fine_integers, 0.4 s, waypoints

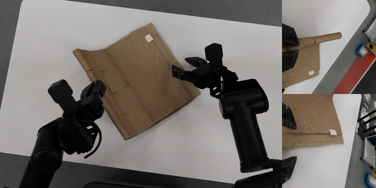R 630 -64 28, 42 62 -67, 58 -75 -32, 59. L 479 196 192, 70 1 -72, 42 -82 40, 10. Camera 255 22 1312, 19 3 -98, 14 -99 0
63011,-6440,2803,-23791,-6425,-8400,5932,47896,19551,19178,25968,8226,10532,974

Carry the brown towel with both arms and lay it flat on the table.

62694,-6035,1325,-23789,-6411,-8399,5983,47892,19527,19172,25963,8234,10544,0
